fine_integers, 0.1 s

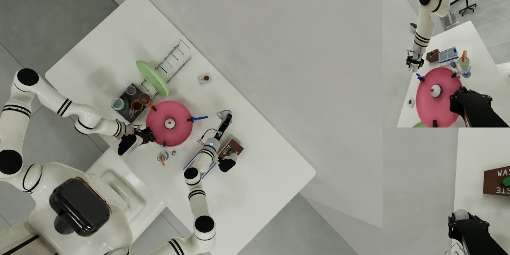R 567 -142 112, 82 16 -56, -56 -3 -83, 46. L 299 30 121, 27 -51 -82, -93 7 -36, 4. Camera 368 -105 1354, 6 4 -100, 68 -73 1
56748,-14210,11166,-16868,14992,-7297,4571,29883,3041,12111,18574,-22005,8980,421

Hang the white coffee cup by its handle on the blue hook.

56100,-13849,10972,-16102,15804,-5618,3516,29879,3038,12112,18573,-22008,8997,0
